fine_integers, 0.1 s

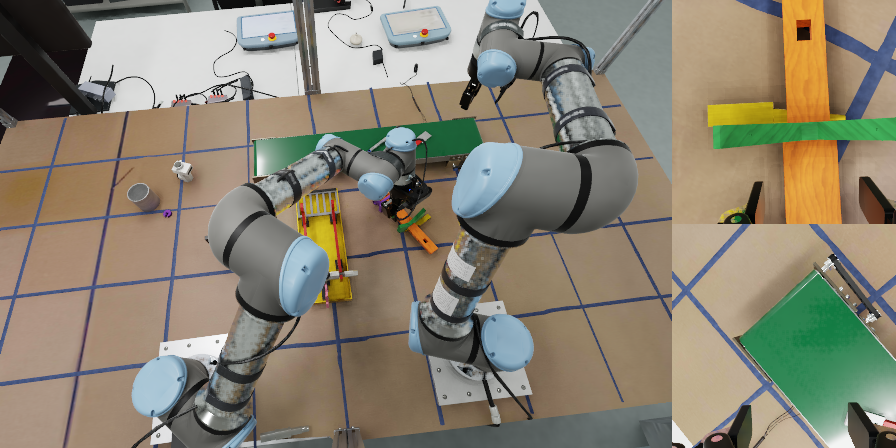R 689 -485 240, 12 -10 -99, -76 63 -15, 66. L 433 -260 30, -22 -13 -97, -49 87 -1, 66. Camera -36 -11 1019, 42 -3 -91, -11 -99 -2
68941,-48510,23993,-12982,27813,-2166,6628,43327,-25986,2999,7320,-27962,1102,6551

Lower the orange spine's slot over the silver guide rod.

68947,-48507,23994,-12961,27824,-2169,6582,43034,-26090,2478,7279,-27963,1077,6591
